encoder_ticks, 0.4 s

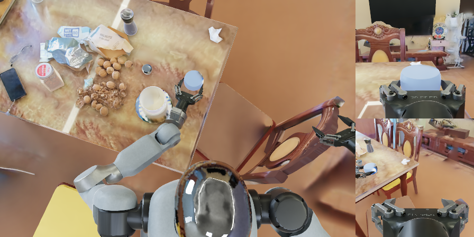R joints -142 49 112 121 54 -31 -50, 299 -473 300, 76 29 -58, 37 -93 1, 102. L joints 52 -62 27 -92 -34 -1 -28, 572 -26 75, 90 -40 -17, -41 -91 0, 87. Camera -12 57 1337, 31 0 -95, -3 -100 0
427,2601,3319,3419,2659,1695,1483,102,2636,1346,2354,998,1656,2031,1728,87

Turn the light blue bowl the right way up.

427,2601,3319,3419,2659,1695,1483,102,2602,1376,2376,956,1710,2108,1721,46
